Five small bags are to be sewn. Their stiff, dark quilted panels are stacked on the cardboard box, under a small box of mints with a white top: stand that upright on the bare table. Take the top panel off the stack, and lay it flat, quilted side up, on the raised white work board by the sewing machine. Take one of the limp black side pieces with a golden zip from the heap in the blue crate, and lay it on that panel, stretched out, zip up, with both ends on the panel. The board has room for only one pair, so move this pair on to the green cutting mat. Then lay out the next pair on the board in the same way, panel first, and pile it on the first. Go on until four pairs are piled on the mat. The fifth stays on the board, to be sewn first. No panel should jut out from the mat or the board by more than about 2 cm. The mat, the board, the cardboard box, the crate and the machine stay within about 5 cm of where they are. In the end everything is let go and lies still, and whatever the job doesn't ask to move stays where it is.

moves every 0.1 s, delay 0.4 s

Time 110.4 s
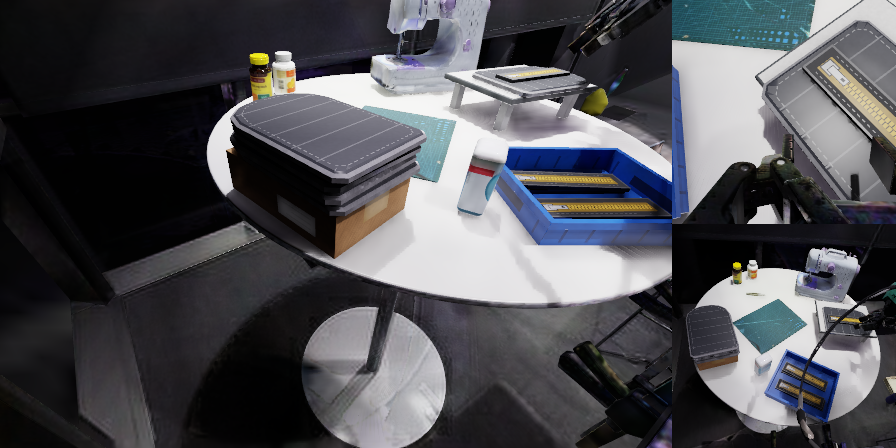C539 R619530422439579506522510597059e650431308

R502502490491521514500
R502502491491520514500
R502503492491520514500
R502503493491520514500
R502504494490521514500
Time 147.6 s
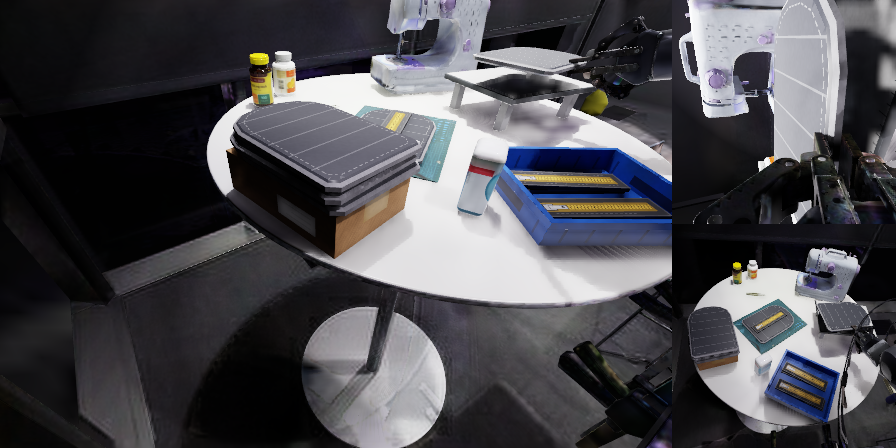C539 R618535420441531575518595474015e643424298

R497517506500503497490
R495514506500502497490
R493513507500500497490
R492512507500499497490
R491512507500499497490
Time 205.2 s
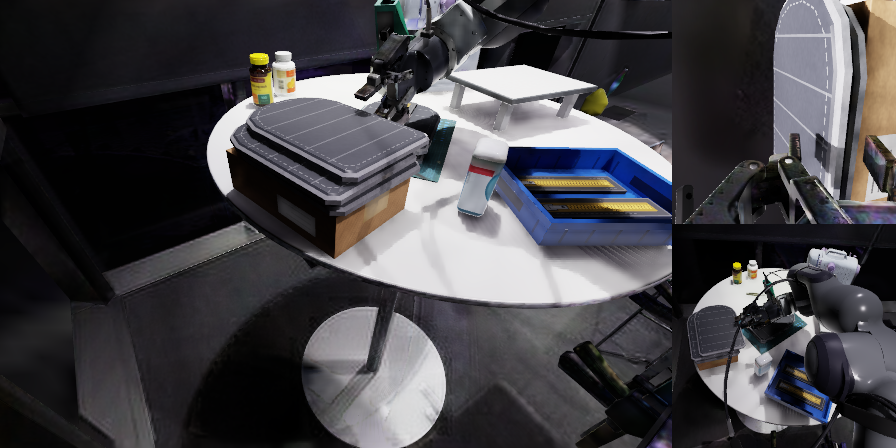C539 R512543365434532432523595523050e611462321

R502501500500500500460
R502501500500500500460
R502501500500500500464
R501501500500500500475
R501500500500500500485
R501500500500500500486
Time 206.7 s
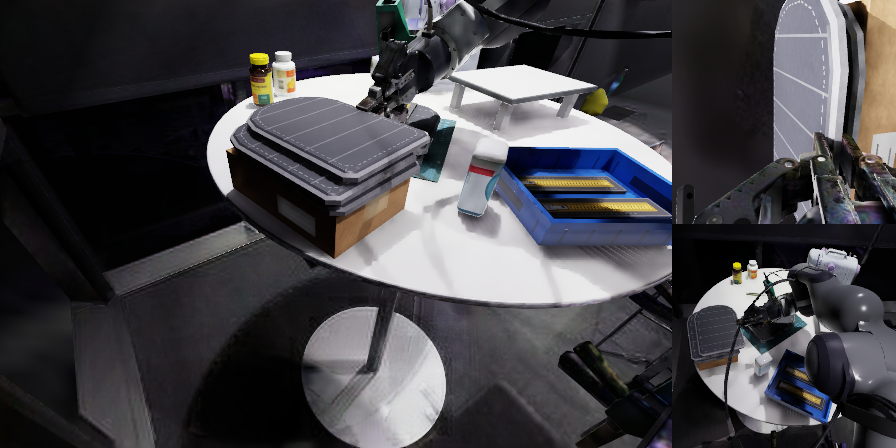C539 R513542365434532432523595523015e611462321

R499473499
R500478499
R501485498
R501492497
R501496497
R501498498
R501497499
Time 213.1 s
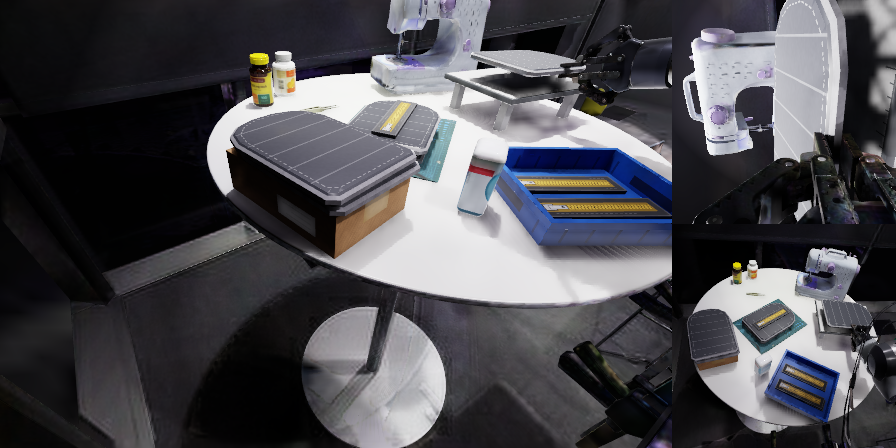C539 R618538424453529583510596473015e640426300

R503517491499501495490
R503517492499501495490
R503514493499501495490
R502511493500501495490
R502508494500501495490
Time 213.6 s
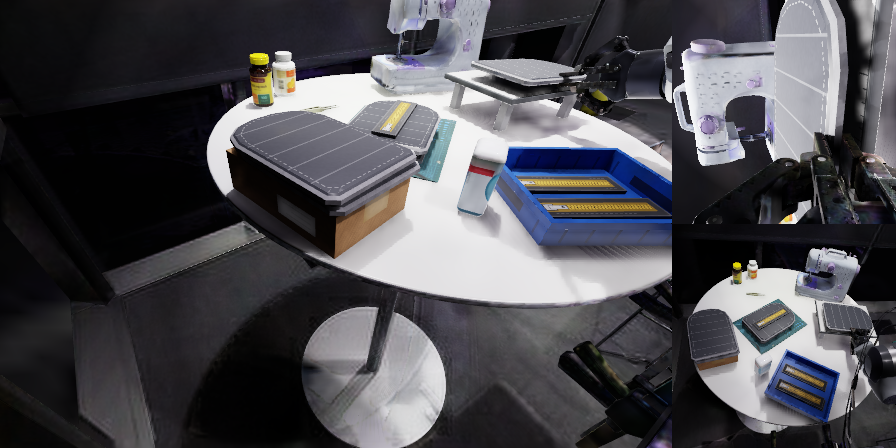C539 R619543424456530585510595472015e639427302

R502507494500501496490
R502507494500501496490
R502507494500501496490
R502507494500501496490
R502506494499500497490
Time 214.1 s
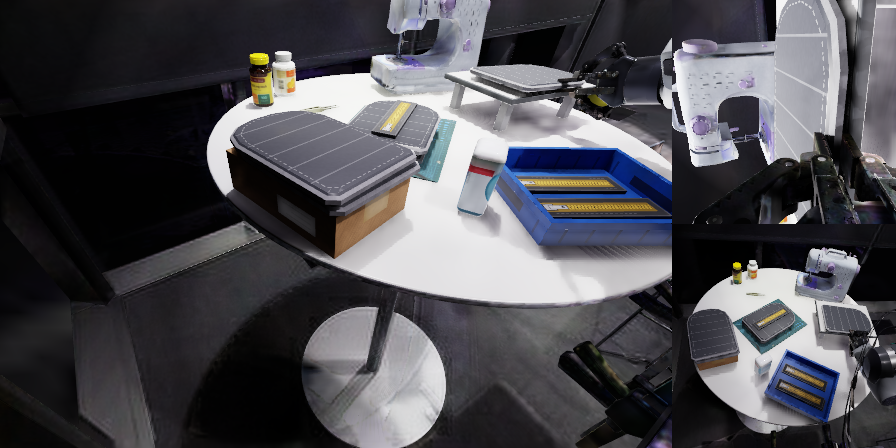C539 R619545423456531585511595471015e639428303

R502506494
R502506494
R502506494499500498520
R502506494499500498520
R502506494499500498520
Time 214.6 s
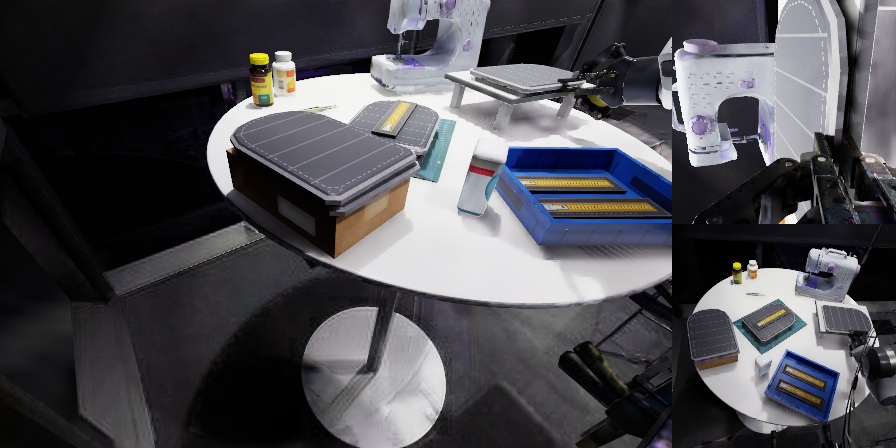C539 R619545423457530585512595472015e638428303

R502511493498500497510
R503514492497501497500
R503515492497501497500
R502513493497500498500
R502506496
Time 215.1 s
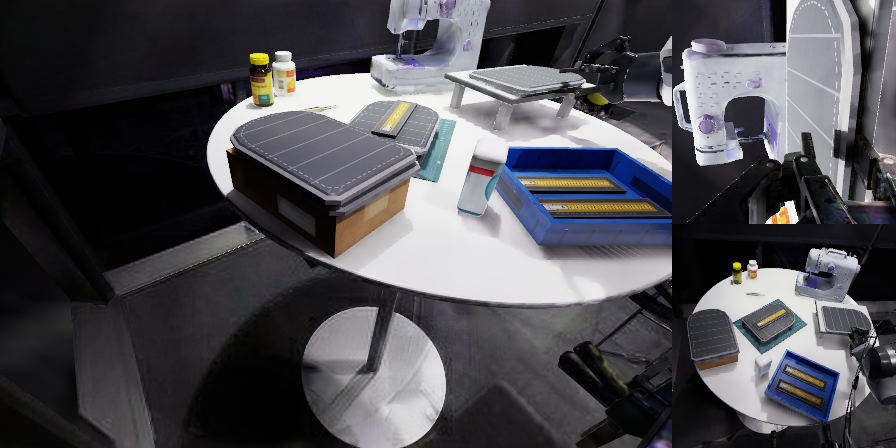C539 R619543424457529586512596474034e638428303

R502498500
R502494501
R501493501
R503493493
R506494486
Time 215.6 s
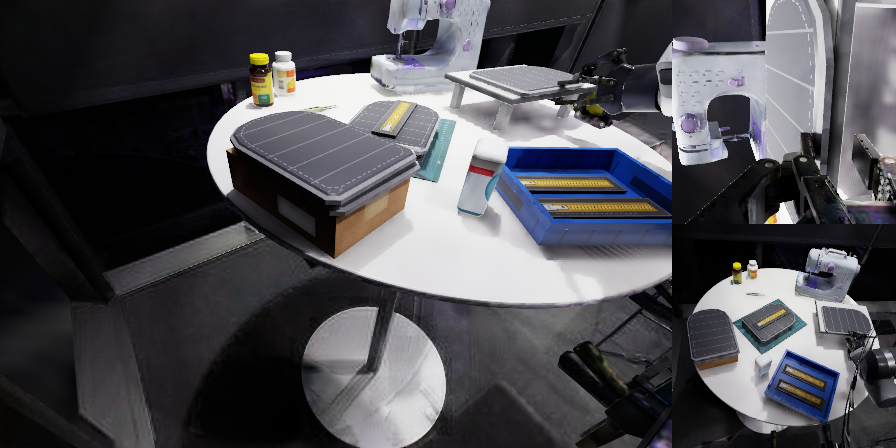C539 R619548421458532585514595471035e638429304

R509492478500498499500
R510490473501497498500
R507488476502490494500
R503488480504484491500
R500488485505480489500
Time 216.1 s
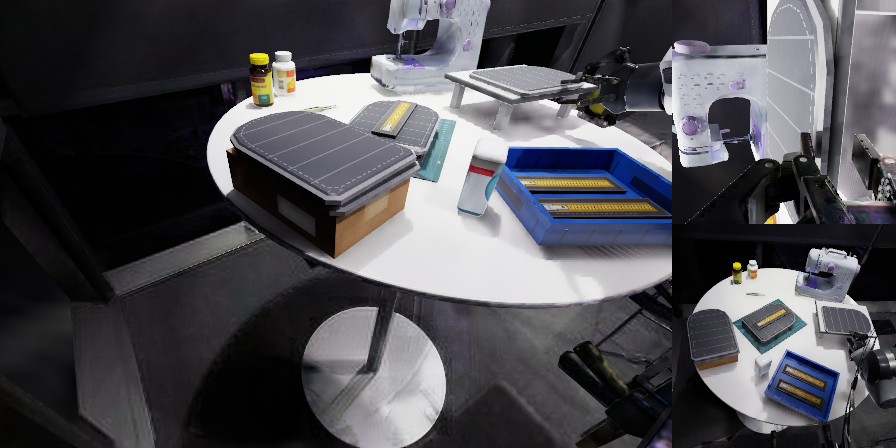C539 R621548421458533585514595471035e638428303

R499490487505479488500
R499492489505478487500
R498493490505478487500
R498493492506477487500
R498494493506477488500
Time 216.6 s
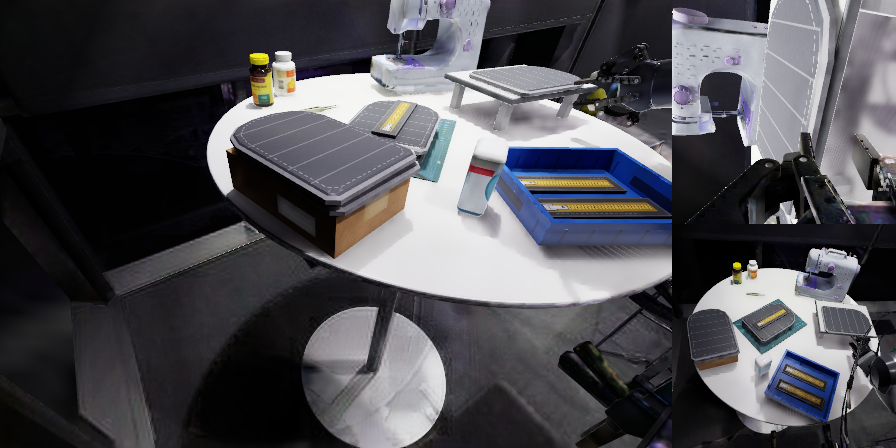C539 R623546415452536580527593474035e640425299

R498495493505477488500
R498496493505477488500
R497496493505477488500
R497497492504477488500
R496497491504477488526
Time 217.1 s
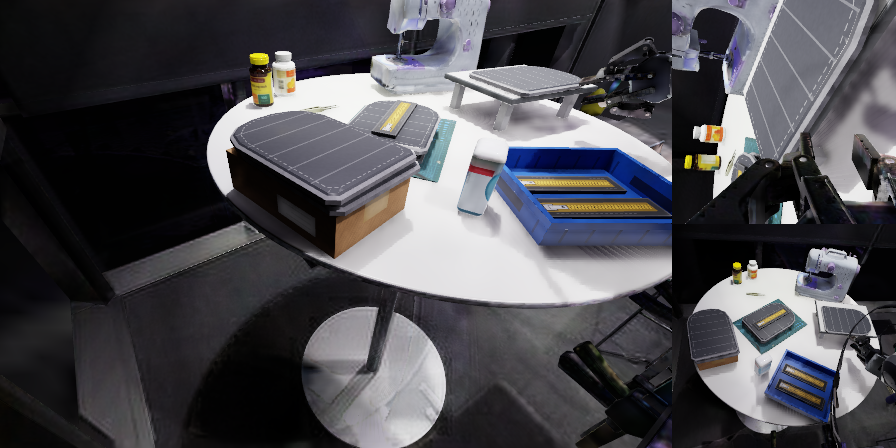C539 R623544411439544565552585491035e642424298

R496498490504477488526
R495498488504477488523
R494498486503477488513
R493498485503477488500
R492498484503477487500
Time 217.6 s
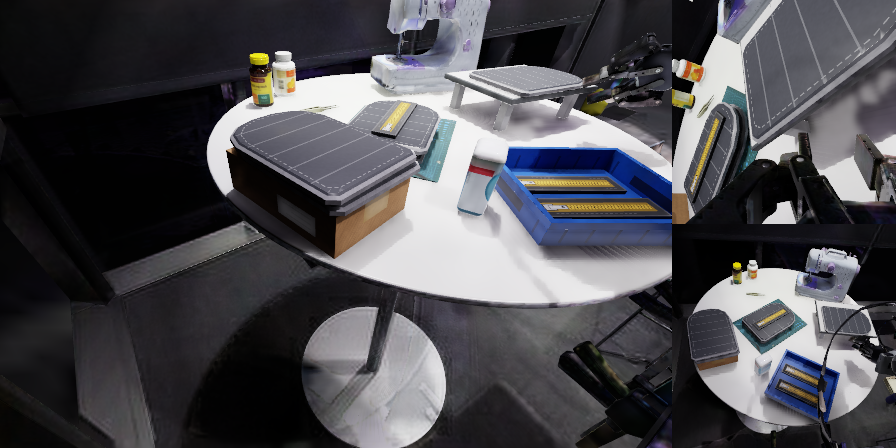C539 R623544409432554550567573512043e643424297

R491499482503476487500
R492500481502477487500
R492500479502477487500
R493500478502477486500
R492500476502477486500
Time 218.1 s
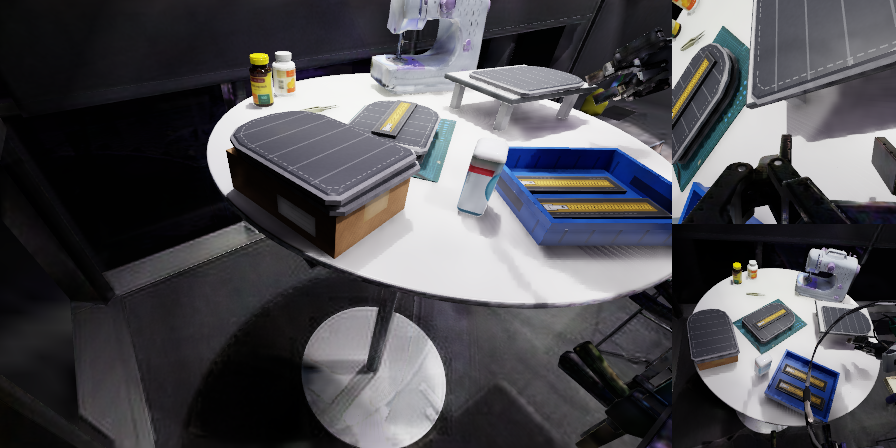C539 R622543406432565534574558536061e642423296

R492500474502478486500
R492501472502478486500
R492501469502478485500
R491502464502478485500
R491502461502478485500
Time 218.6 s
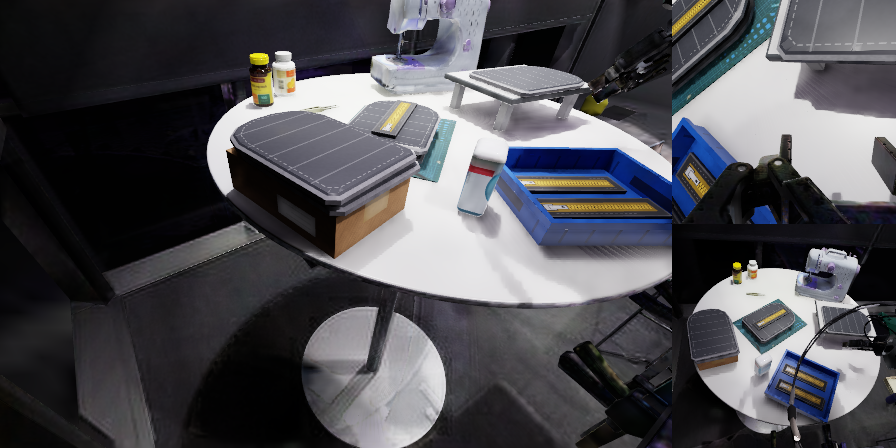C539 R619543400438577518569542559061e641422294

R490501457502479486500
R490501455502479486500
R490500455502481487500
R490500457502483488500
R489500453501483488500
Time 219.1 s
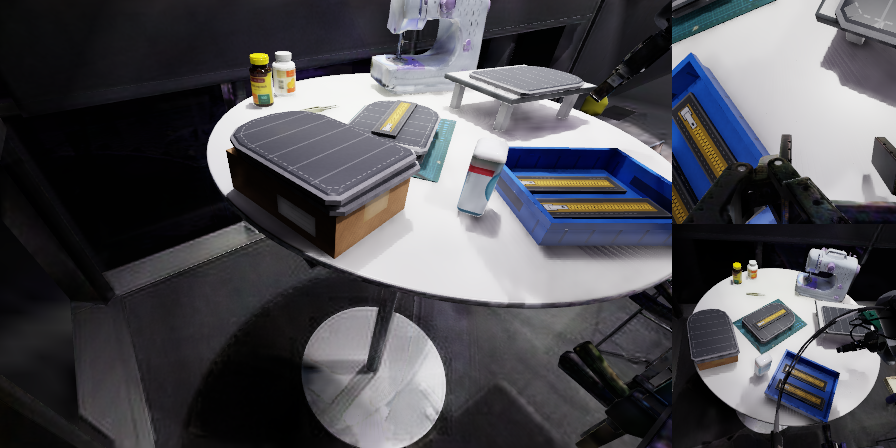C539 R615543392452587507557525578061e639420288

R488500449501482487500
R486499445501482486500
R485498442501483486500
R489498451501488489500
R490498451501489490500
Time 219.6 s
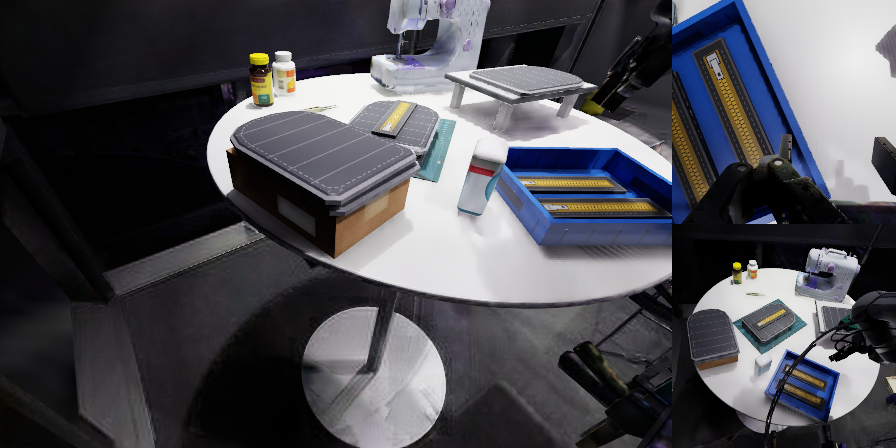C539 R611542381465594501539513591061e639417281

R491499451501488489500
R493499453501489489500
R492499454501490490500
R493499457501492491500
R496500461501493492500
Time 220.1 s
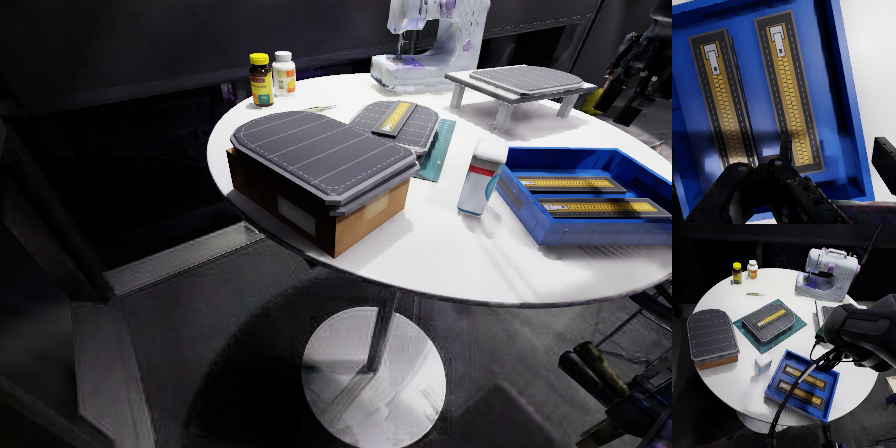C539 R603541365481598499517505598061e642414269

R498500466500495493500
R500501471500496493500
R503501479500498494500
R505501481499499495500
R505502483499499495500
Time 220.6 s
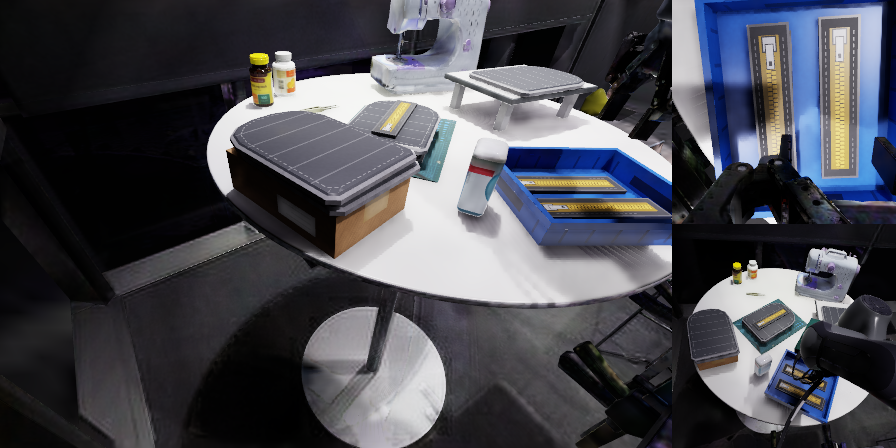C539 R598541352491600500502501600061e645413260

R505502482499500495500
R504502482499500495500
R504501481499499495500
R504501482499499495500
R506501485498500495500
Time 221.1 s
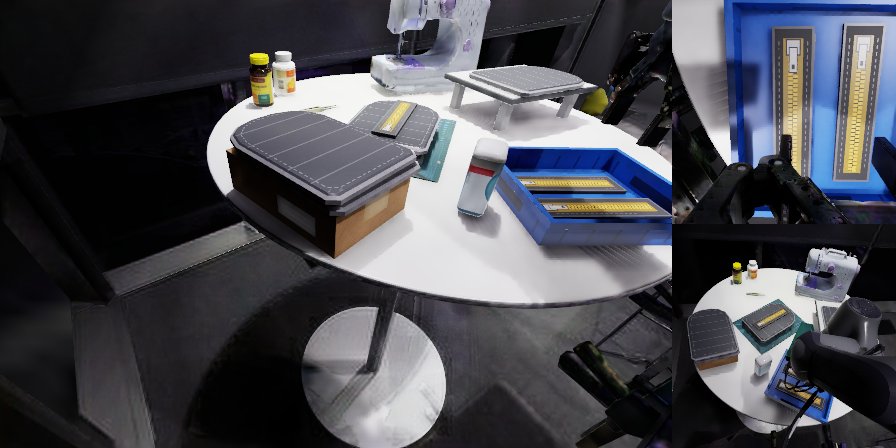C539 R596540347495600501496499600061e646412256

R507502487498501496500
R509502489498502496500
R509502490498503496500
R509502490498503496500
R509502490498502496500
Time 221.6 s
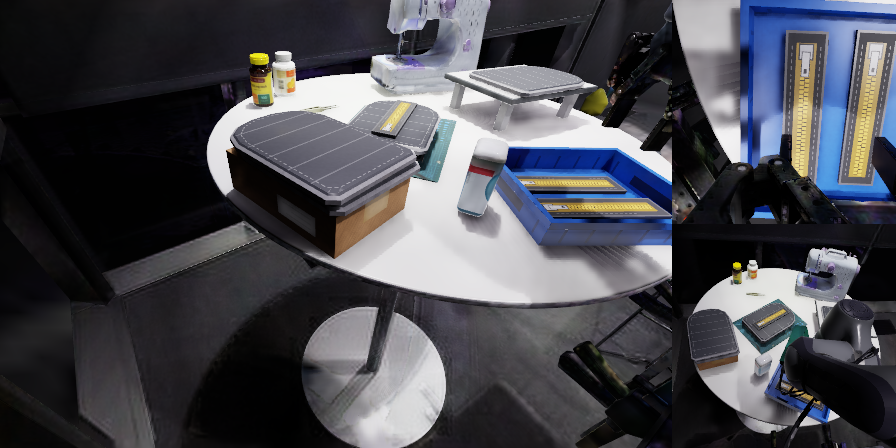C539 R594540344497600502492498600061e647412255

R508501492498502497500
R506500495
R504499498
R503500500
R502500501
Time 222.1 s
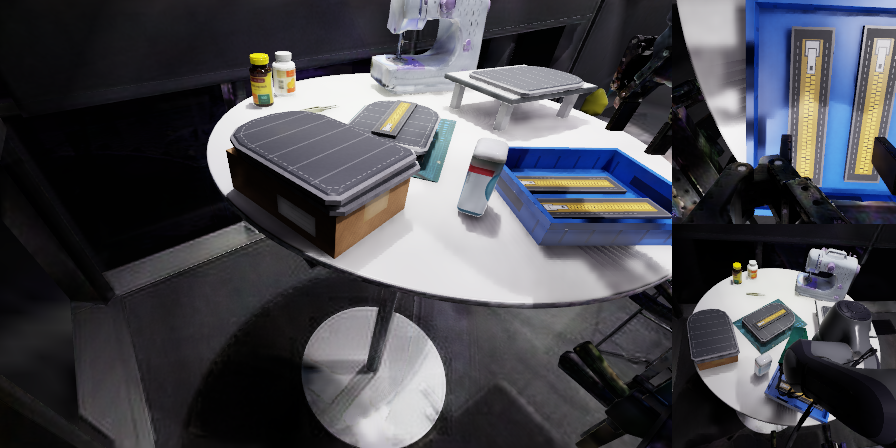C539 R595541342499600501494499600061e647412254

hold
hold
hold
hold
R500513500
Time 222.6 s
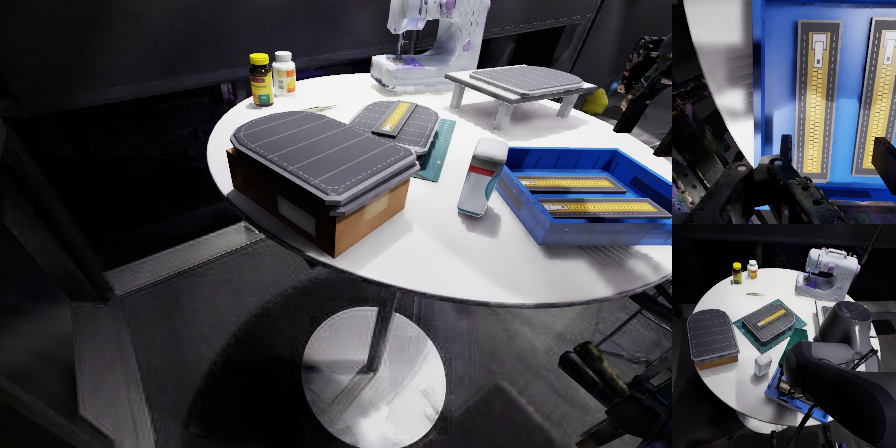C539 R596540341500600500495500600061e647412253

R500525500
R499539500
R498546502
R497546503
R496534504
R494528505
R493524505
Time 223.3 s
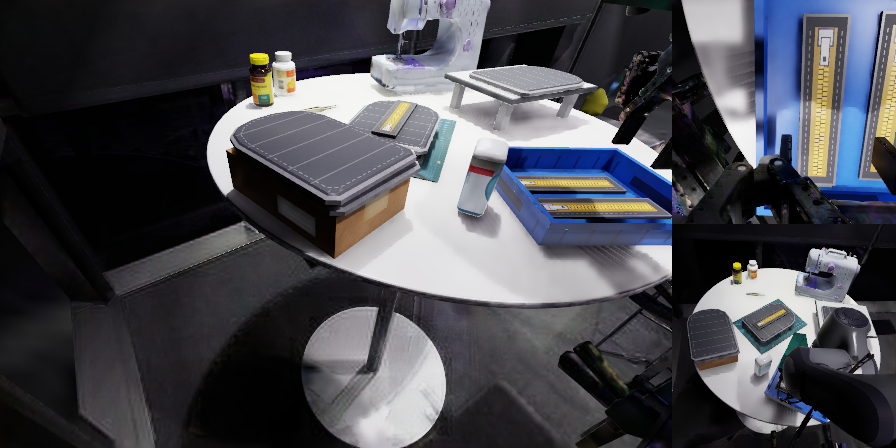C539 R597545340501600500495500600061e646412255

R493522505
R494521504
R494519503
R494515503
R494514503
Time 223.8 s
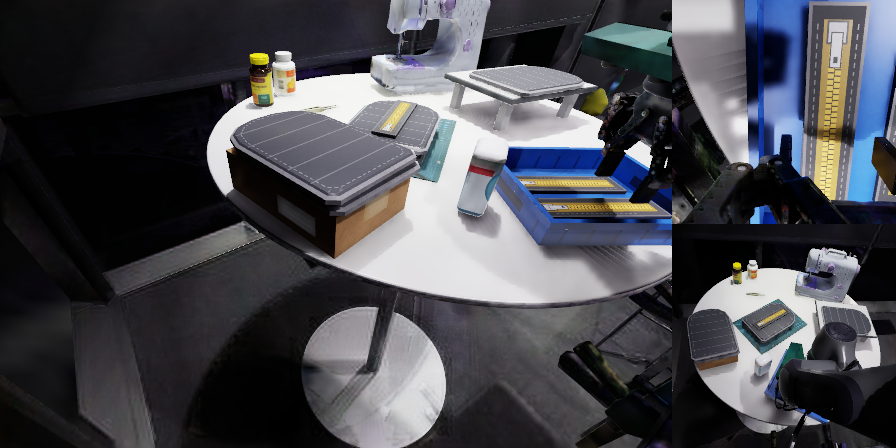C539 R598556340502600500495500600061e640413263

R494514503
R495514503
R495515503
R495512503
R495510503
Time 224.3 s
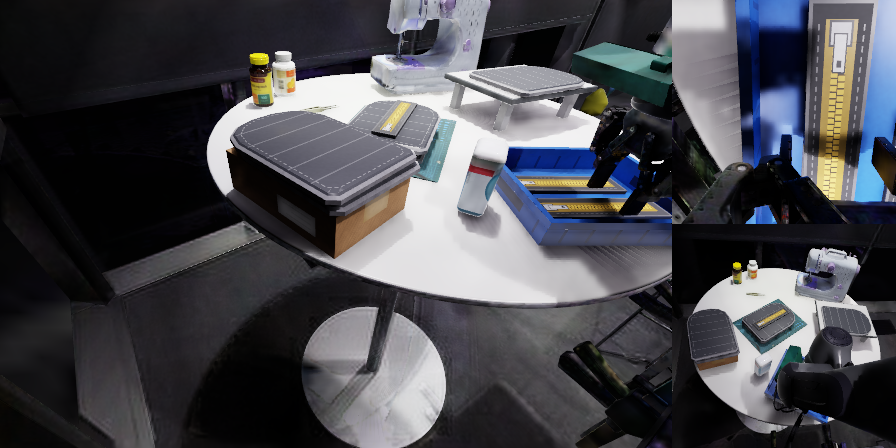C539 R598561340502600500496500600061e638414267

R495507503
R495506503
R494505503
R494505503
R495505502
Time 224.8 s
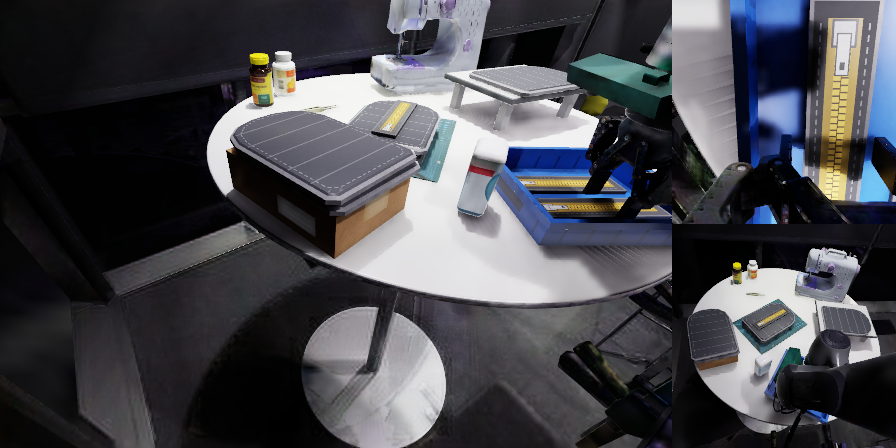C539 R598564340502600500496500600061e636414270

R497504501
R498502501
hold
R500499502
R501498502
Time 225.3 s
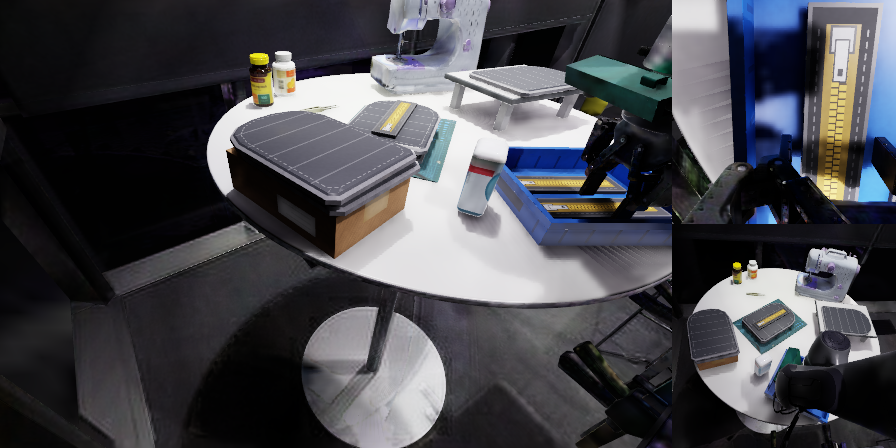C539 R597565340500600500495500600061e635415271

R501498502
hold
hold
hold
hold
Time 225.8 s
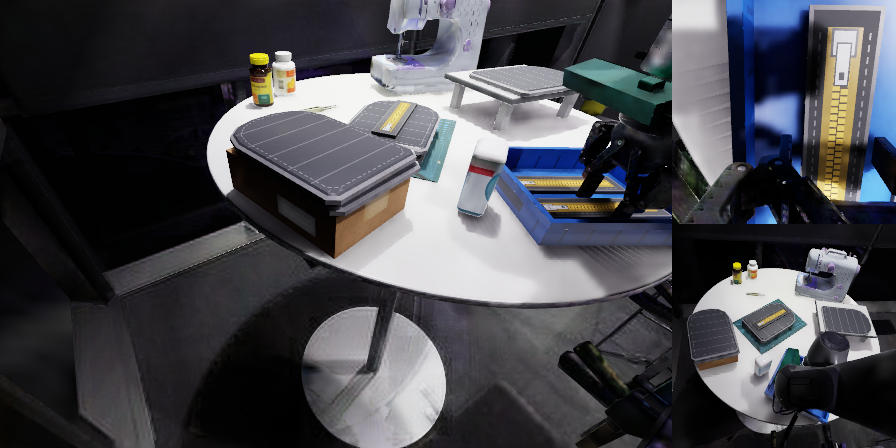C539 R596565340500600500495500600061e635415271

R500500499499500499460
R500500499499500499460
R500500499499500499460
R501500499499500499460
R501500499499500499460
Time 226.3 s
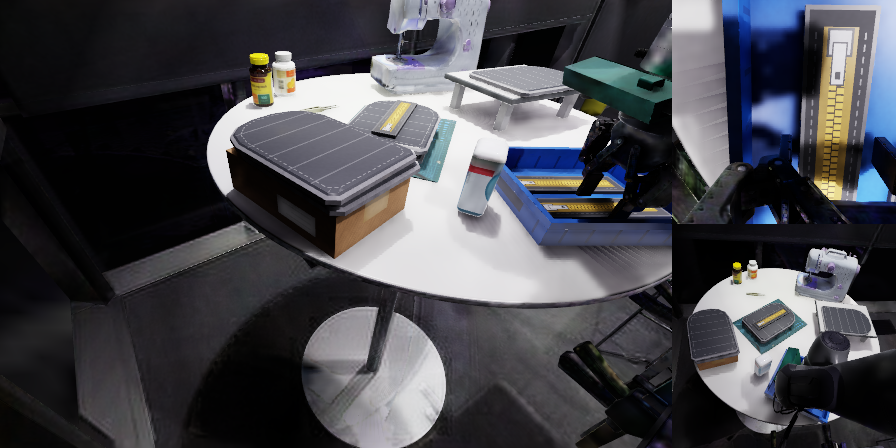C539 R596565341500600501495499600059e635415271

R501500499499500499460
R501500500500500500460
hold
hold
hold
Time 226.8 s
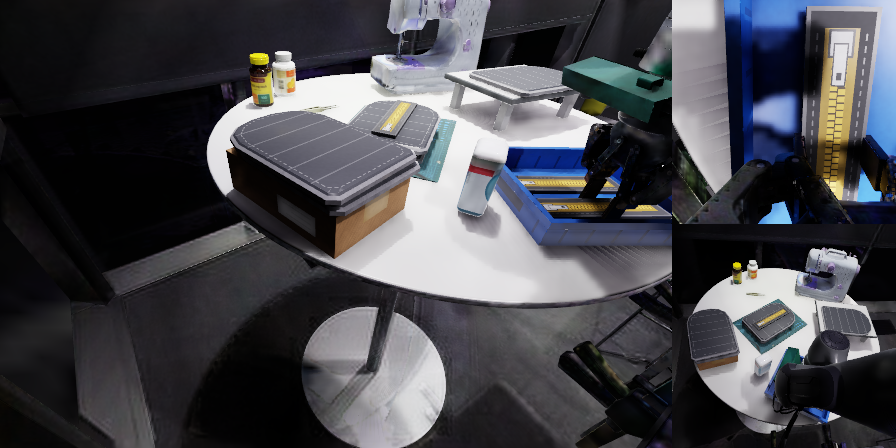C539 R596565341500600500495500600043e635415271

hold
R501490500
R501480500
R501464500
R501450499
R501450499
R502454498
R504470497
R505483497
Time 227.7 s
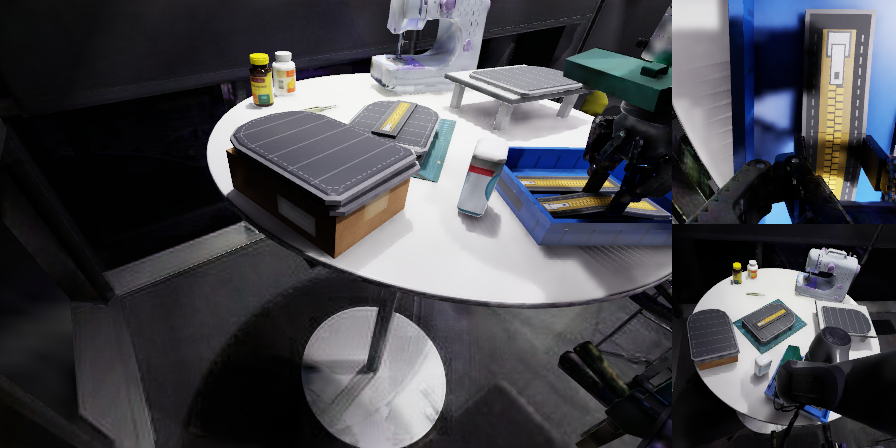C539 R596561341501600499494501600043e637414269

R505493498
R505498498
R505499498
R505499498
R504499498
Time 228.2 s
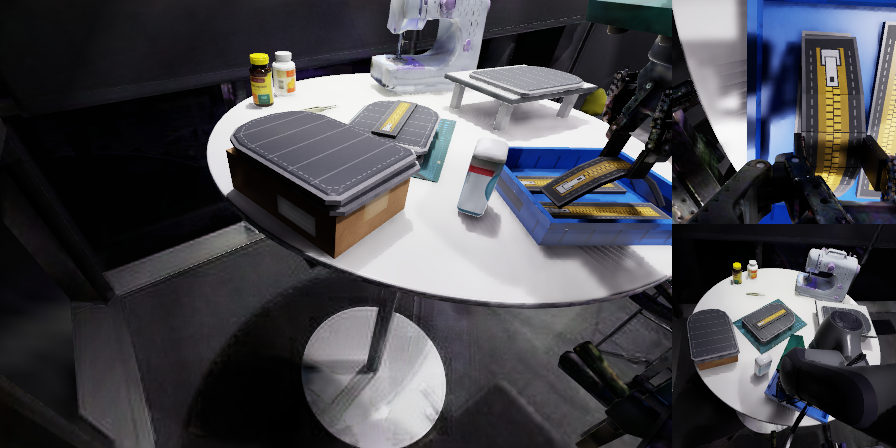C539 R595548341499600500493500600043e643412259

R503499498
R501498498
R500498498
R500498498
hold
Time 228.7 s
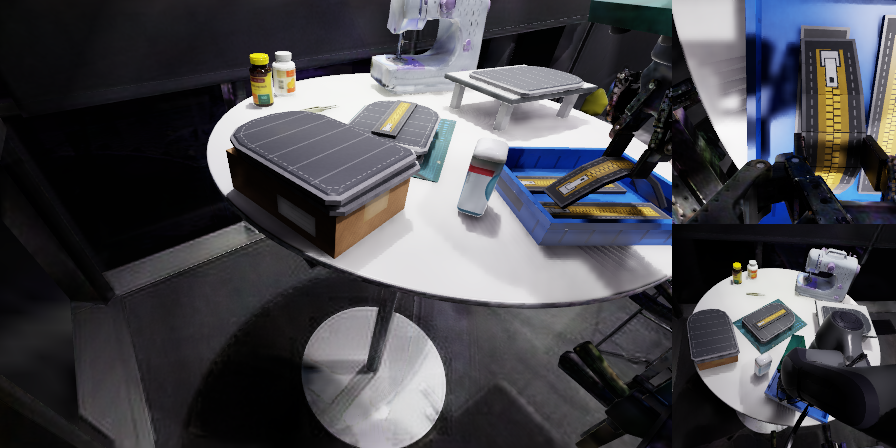C539 R596548341500600500494500600043e644412259

hold
hold
hold
hold
hold
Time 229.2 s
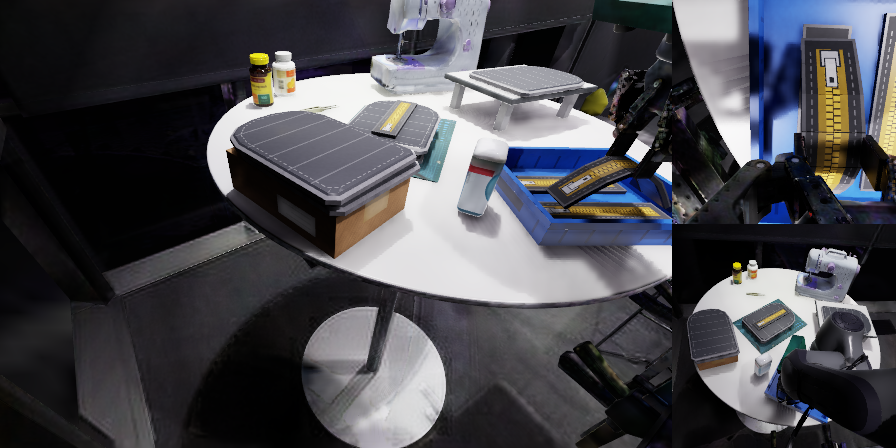C539 R596548340500600500495500600043e644412258

R498495511500499500490
R498490522500497500490
R497484535500496500490
R498482545499495500490
R498483551499494500490
R500486555498493499490
R501490556498493499490
R501492556498493499490
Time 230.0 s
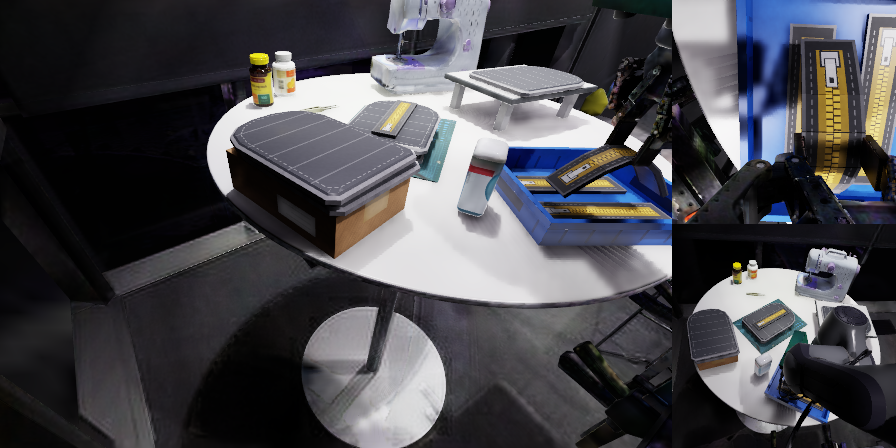C539 R596544345500600501494499600043e644412258

R500497544498494499490
R500497544498494499490
R501497546498493500490
R502494552498493500490
R501497543498494500490
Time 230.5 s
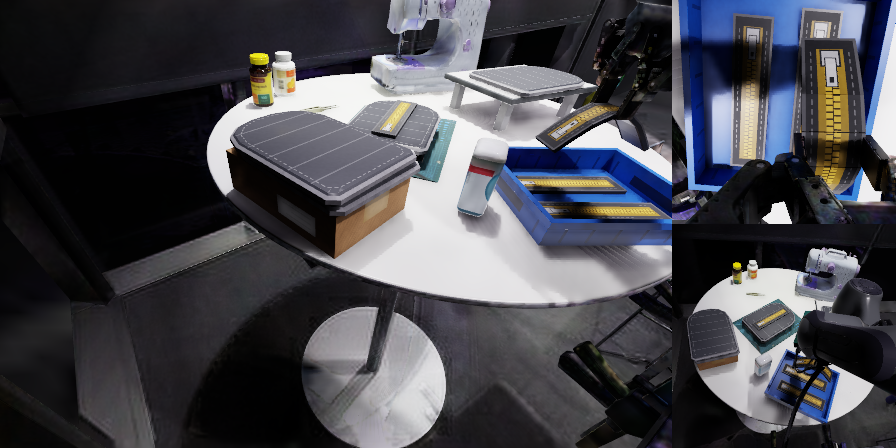C539 R598536361500600502489498599044e641413265

R501498544498495500490
R500499546498494501490
R501497551498494501490
R499500542498495501490
R499501544498495501490
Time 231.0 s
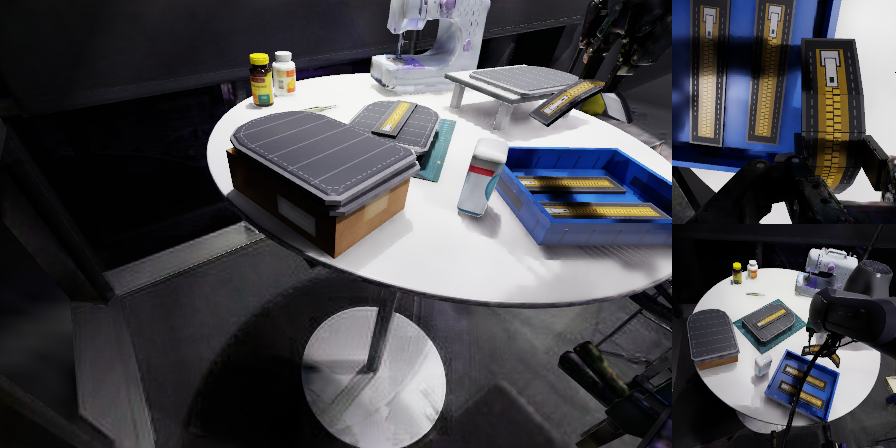C539 R600533374501600501485499599044e638415273

R498501547498494502490
R499500552498493502490
R498502543498494502490
R499503545498494502490
R499503547498494502490
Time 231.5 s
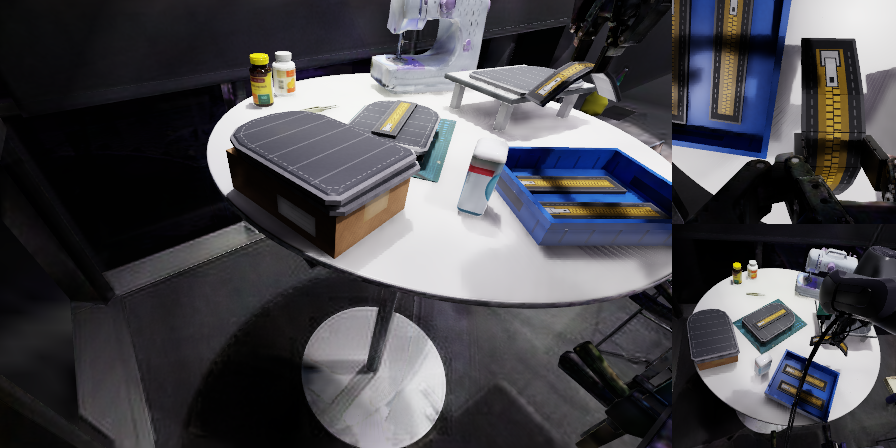C539 R602529388502600502481499598044e635418282

R500502553498493502490
R498504544498494502490
R499506546498494502490
R499507549498493502490
R500507554498492502490
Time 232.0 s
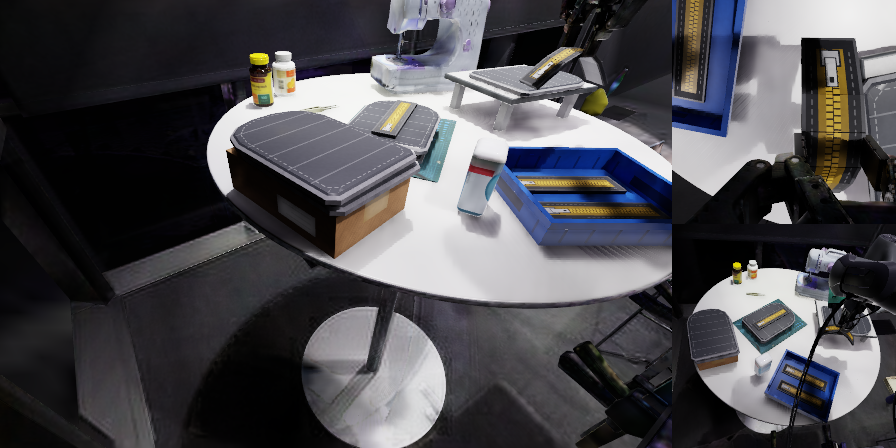C539 R605526402502600502477499597044e633422291

R498508545498493502490
R498511547498492502490
R498513549499491502490
R499514553499490503490
R500522551499489503490
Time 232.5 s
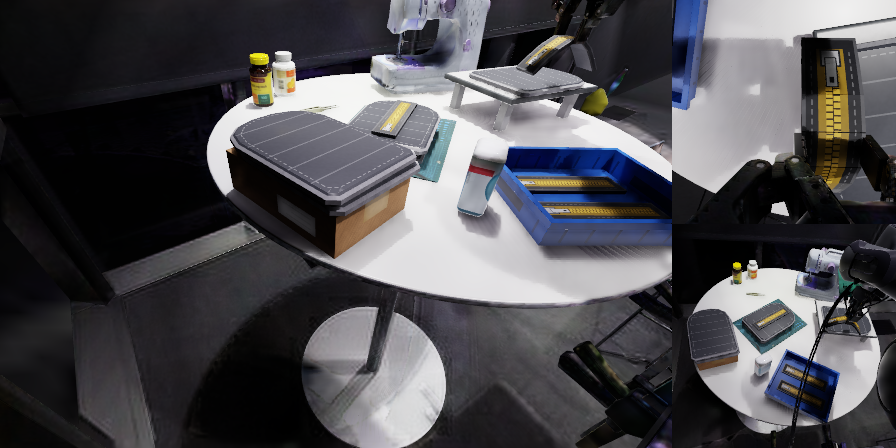C539 R609524417502600501472500596044e631429302

R499530548499487503490
R495539536499489502490
R491542524499492502490
R488536515499494503490
R487531511499495503490
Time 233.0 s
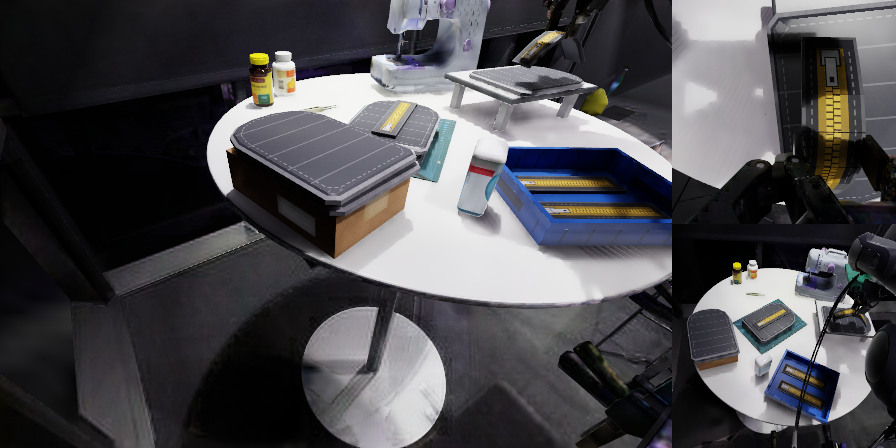C539 R613525431502600501465500594044e630438313

R488526511500496503490
R489524511501496503490
R489524510501496503490
R489522510502496504490
R489522509502496504490
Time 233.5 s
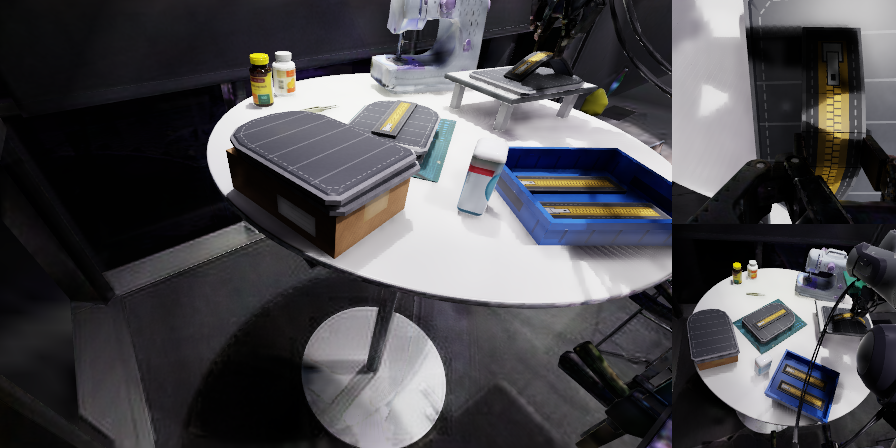C539 R614535436503600499460503592043e630446320

R490521508501497504490
R491522507501497503490
R491522507501497503490
R490520507501497503490
R490517506501497503490
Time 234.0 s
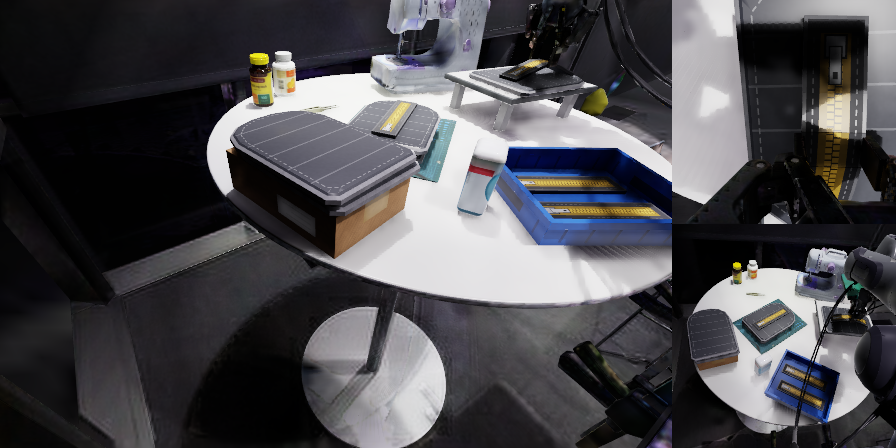C539 R613539437503600499460502592043e630448321

R490515506501497503490
R490513506501497503490
R490513506502497503490
R490513506502497503490
R492512505501497503490
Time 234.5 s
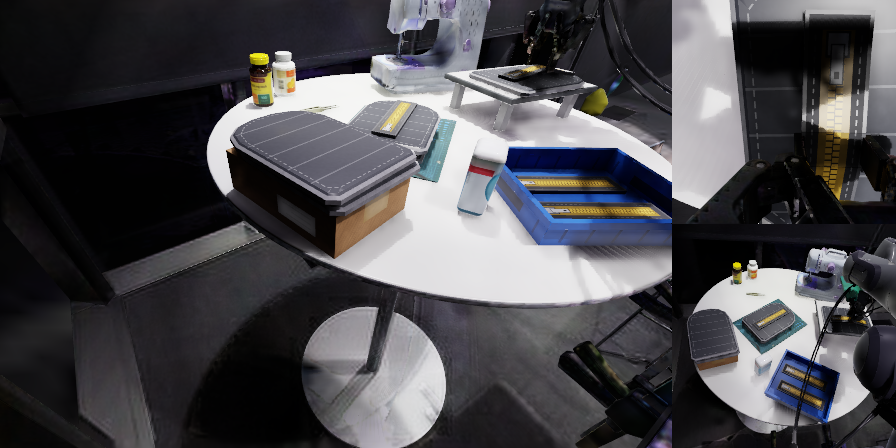C539 R613541437503600498460503592043e630449322

R495509503
R498505502
hold
hold
hold
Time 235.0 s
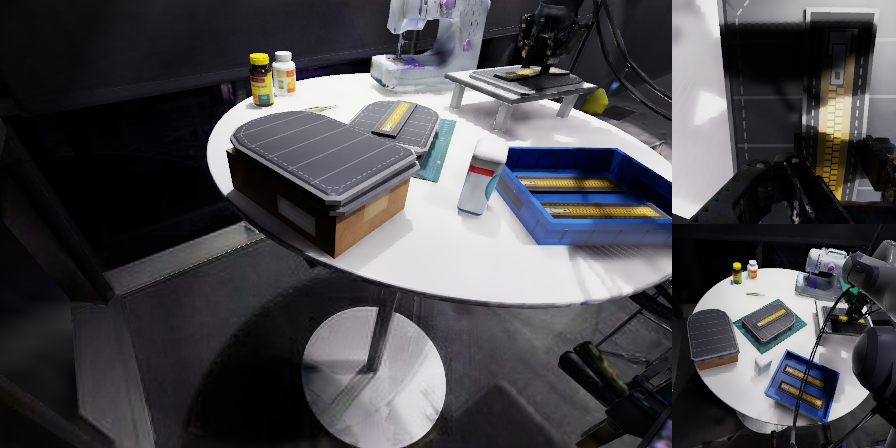C539 R611544438500600500458501591043e629450322

hold
R500500501500500499519
R500500501500500499519
R500500501500500499519
R500499500500500499512
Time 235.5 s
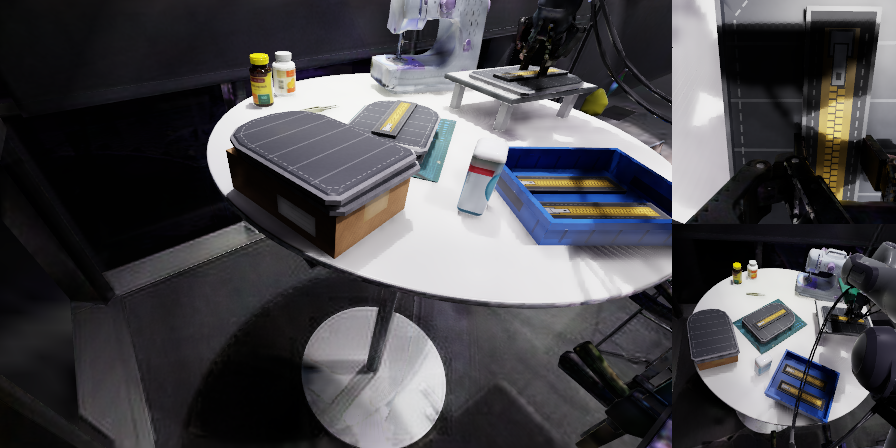C539 R611545438500600500457500590043e629451323

hold
R501498499
R501498499
R502499499
R502499498
